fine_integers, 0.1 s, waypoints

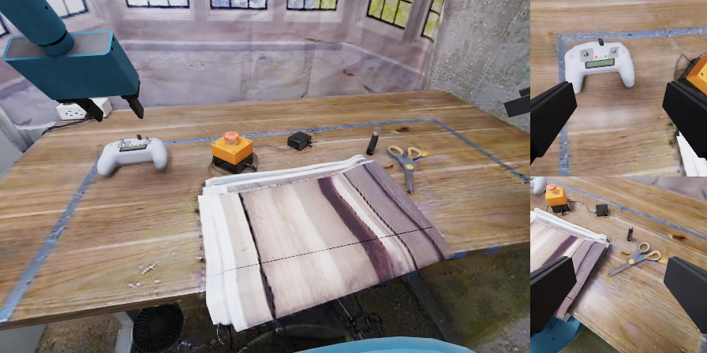R 354 -473 235, 65 36 -67, 48 -88 0, 72. L 565 186 175, 49 -9 -87, -10 -99 4, 72. Base. Head -10 39. Camera 58 -10 386, 76 -14 -63, -18 -98 0
35374,-47294,23510,-26129,-6720,-11657,7200,56494,18606,17497,29718,-1392,7844,7200,0,0,0,-1797,6800

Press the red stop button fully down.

35375,-47305,23522,-26128,-6713,-11664,7200,59618,2756,15497,27757,-5903,9362,7200,8,3,-14,-1794,6764
